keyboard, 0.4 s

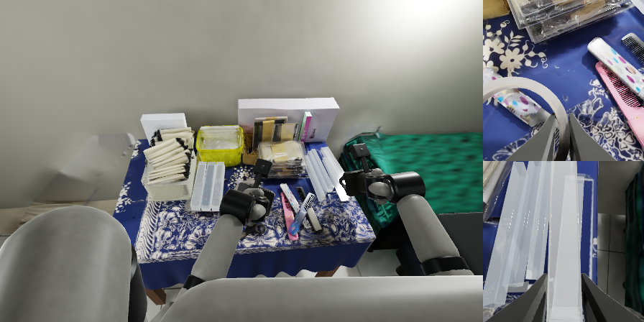R 333 589 485, -13 73 67, 98 0 19, 29. L 58 596 430, 30 72 62, 91 -2 -41, 11. Base. Camera 650, 0 72 70, 100 0 0

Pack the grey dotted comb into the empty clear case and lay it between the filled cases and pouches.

R> d2 r22 s58 q3 x8 L> a25 r19 s43 x8
